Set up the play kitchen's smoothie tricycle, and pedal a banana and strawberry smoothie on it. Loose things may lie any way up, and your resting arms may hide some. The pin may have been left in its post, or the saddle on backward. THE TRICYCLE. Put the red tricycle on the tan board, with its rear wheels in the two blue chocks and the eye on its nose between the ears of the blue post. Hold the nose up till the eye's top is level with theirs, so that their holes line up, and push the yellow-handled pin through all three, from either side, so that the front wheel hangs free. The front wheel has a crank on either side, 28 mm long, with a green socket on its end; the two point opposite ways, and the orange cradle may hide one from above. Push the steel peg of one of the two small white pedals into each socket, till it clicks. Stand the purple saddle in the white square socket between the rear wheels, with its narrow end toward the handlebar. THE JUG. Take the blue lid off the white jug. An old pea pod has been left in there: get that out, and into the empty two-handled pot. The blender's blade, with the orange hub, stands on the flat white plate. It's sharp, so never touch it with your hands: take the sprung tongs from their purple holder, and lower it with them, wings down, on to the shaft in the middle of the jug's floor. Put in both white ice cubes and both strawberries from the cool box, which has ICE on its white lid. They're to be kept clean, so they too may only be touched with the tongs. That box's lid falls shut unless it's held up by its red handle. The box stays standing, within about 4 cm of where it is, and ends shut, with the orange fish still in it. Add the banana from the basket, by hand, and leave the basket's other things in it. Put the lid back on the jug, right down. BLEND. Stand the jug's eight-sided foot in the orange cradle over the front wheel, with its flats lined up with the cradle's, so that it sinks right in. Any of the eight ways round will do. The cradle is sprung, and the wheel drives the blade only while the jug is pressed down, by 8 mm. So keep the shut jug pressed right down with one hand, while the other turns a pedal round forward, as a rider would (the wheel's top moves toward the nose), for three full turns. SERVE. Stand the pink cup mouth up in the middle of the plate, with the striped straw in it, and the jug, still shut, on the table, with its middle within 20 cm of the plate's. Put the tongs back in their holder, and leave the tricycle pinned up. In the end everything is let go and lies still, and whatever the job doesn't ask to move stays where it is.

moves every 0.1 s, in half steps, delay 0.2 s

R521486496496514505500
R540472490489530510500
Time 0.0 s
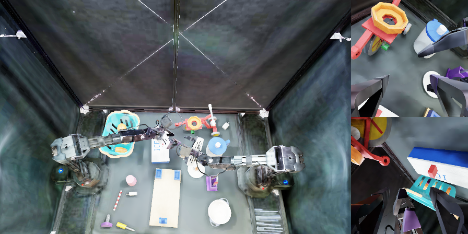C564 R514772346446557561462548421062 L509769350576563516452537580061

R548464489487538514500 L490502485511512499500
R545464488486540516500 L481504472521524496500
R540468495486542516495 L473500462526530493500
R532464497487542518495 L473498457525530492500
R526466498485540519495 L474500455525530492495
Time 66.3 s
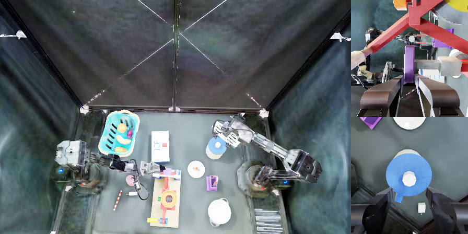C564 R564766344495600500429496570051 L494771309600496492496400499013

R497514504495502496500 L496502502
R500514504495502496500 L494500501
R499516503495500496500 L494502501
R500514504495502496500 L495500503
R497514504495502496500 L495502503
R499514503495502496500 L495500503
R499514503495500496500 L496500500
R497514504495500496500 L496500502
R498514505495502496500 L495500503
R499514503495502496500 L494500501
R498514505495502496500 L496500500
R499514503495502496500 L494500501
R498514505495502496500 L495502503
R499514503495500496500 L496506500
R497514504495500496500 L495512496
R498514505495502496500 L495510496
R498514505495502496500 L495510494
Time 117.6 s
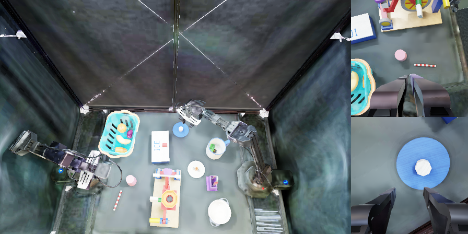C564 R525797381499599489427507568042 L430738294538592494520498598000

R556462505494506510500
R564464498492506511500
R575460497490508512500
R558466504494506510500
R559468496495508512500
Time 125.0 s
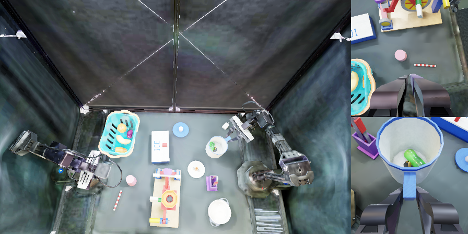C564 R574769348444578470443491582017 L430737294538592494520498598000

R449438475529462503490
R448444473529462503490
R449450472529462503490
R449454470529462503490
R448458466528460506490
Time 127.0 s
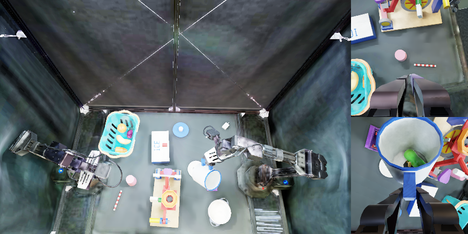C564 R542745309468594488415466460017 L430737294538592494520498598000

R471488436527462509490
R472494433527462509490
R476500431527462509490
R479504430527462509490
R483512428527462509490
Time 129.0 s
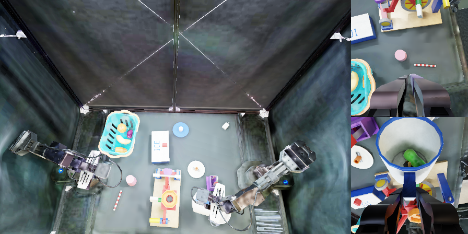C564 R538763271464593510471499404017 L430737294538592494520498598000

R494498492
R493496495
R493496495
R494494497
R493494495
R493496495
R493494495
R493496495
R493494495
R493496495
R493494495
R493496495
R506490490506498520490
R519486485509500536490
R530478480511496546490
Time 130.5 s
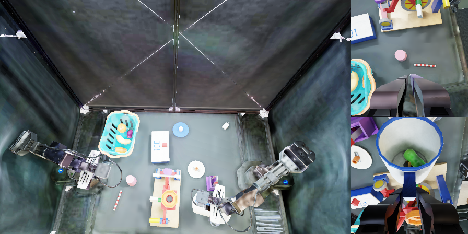C564 R539764270463592511472500404017 L430737294538592494520498598000

R534478478512494550490
R534482482514494549490
R534484482516494548490
R533486485515494546490
R530486484514494545490
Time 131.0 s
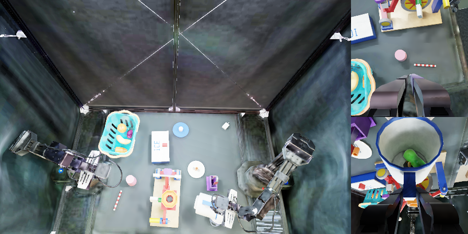C564 R547763267437576518470499404017 L430737294538592494520498598000

R527490486513496538490
R524492485513496534490
R521494484512496532490
R519496485512496532490
R521496484510496533490
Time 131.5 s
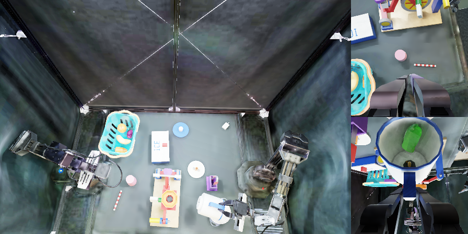C564 R554763265420555523471498404017 L430737294538592494520498598000

R523498484509496531490
R525500483511496530490
R525502483511496530490
R523502484510496528490
R519502485509496527490
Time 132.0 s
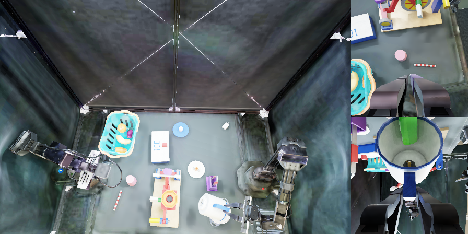C564 R560764264411537526471499404017 L430737294538592494520498598000

R516500487508496523490
R510498488506496515490
R510498488505496513490
R510500488504496516490
R512500489505496518490
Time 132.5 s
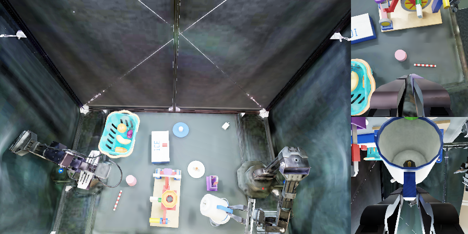C564 R563766262407523528471500404017 L430737294538592494520498598000

R514500488505494518490
R510498488503494514490
R503496489503496510490
R501494493503496505490
R501494493500496504490
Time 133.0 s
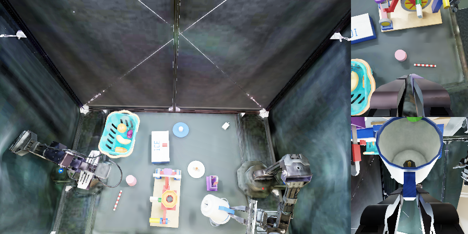C564 R566767261405515528472499404017 L430737294538592494520498598000

R501494493500496504490
R501494493500496504490
R501494493500496504490
R501492493500496504490
R501494493500496504490
R501494493500496504490
R501494493500496504490
R501494493500496504490
R500494491500496504490
R501494493500496504490
R500492491500496504490
R501494493500496504490
R483484498494496489490
R467476501491496473490
R453472509486498464490
R449470506482500462490
R449472502482498462490
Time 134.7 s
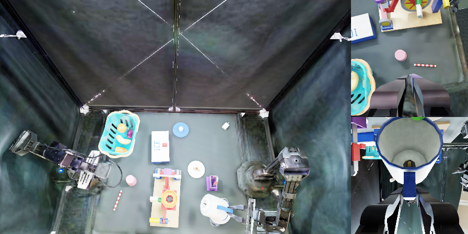C564 R563766263407526527473502404017 L430737294538592494520498598000

R449474502482498462490
R446478501482498462490
R446478501482500462490
R446482501482500462490
R446484501481500463490
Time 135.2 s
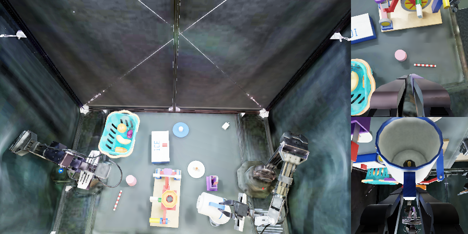C564 R553763266422558523473503404017 L430737294538592494520498598000

R446488501481500463490
R445490499481502463490
R446494501482502462490
R446496501482502462490
R453478513482512469490
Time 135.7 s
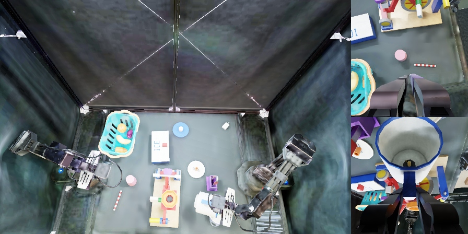C564 R544764269447583517473502404017 L430737294538592494520498598000

R458460528480524474490
R468454542481532481490
R472460551483536484490
R476468553483540489490
R478474554483540489490
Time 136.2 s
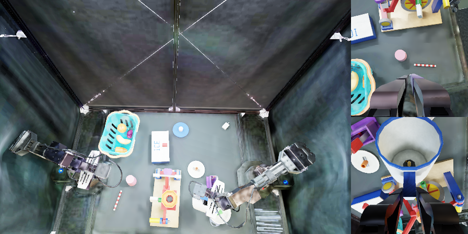C564 R538761275471595511459498409017 L430737294538592494520498598000

R479482556483540489490
R479484556484540490490
R482490557482540491490
R482494557483542493490
R484498556481542494490
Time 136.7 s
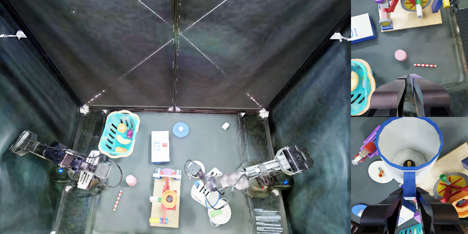C564 R536759288486599505434495426017 L430737294538592494520498598000

R483498554481542494490
R484500556481540494490
R484500556480542497490
R486502555480542497490
R487502557480542497490
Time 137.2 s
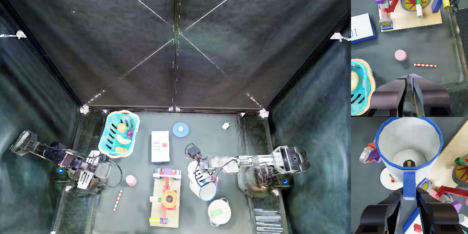C564 R535761299495600494413492451017 L430737294538592494520498598000

R487502557481540498490
R487500557480542501490
R489502557479542499490
R490500559480542501490
R491502561480540501490
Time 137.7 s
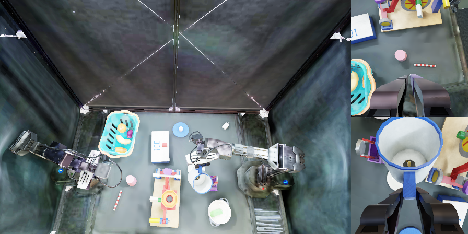C564 R534764311495598479402491482017 L430737294538592494520498598000

R491502561479542502490
R494504562479542502490
R495506564479542504490
R497510564479542504490
R500514565479542504490
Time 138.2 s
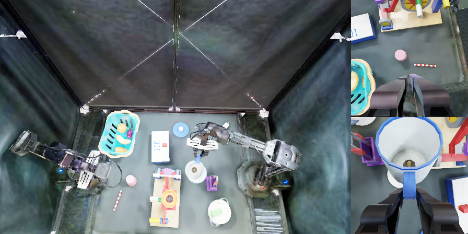C564 R534766324487593466401492515017 L430737294538592494520498598000

R503518566479542504490
R504518568480542506490
R506522569479542507490
R507526571479544507490
R510532571480542508490
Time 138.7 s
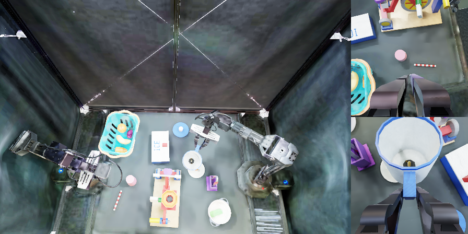C564 R535770338473587458411494546017 L430737294538592494520498598000

R511532564484538508490
R508526550488528506490
R506524537490520507490
R503524528494516505490
R502520526494514505490
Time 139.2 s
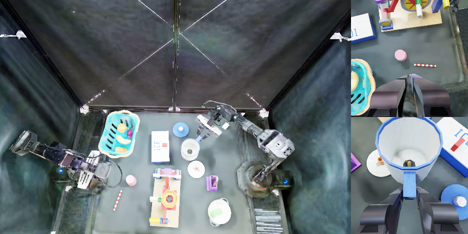C564 R537776351457579457427498569017 L430737294538592494520498598000

R500516522496512505490
R503514519497510504490
R501510515497508504490
R500508513497506504490
R500508513497506504490
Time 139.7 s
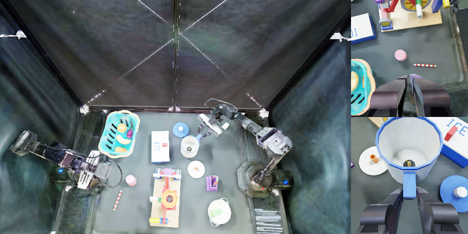C564 R538781355452577457434500575017 L430737294538592494520498598000

R501508515497508504490
R500506513499506503490
R498502510
R497498504
R496496502
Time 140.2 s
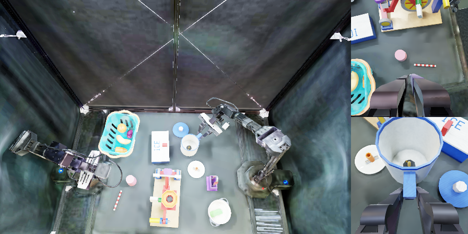C564 R539783358449575458437500577017 L430737294538592494520498598000

R496496502
R496496502
R496496502
R497496504
R497496504
R499498503
R496496502
R497496504
R499496503
R496496502
R497502504499502503490
R496508505498502505490
R496520502
R496526502
R495524498
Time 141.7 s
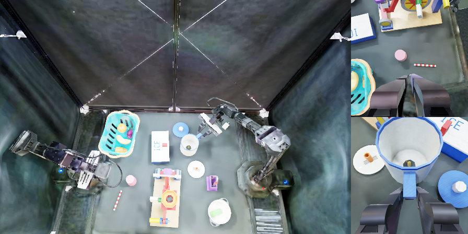C564 R539785358448574458437500578017 L430737294538592494520498598000

R497520499
R497516499
R497514499
R495514498
R497512499
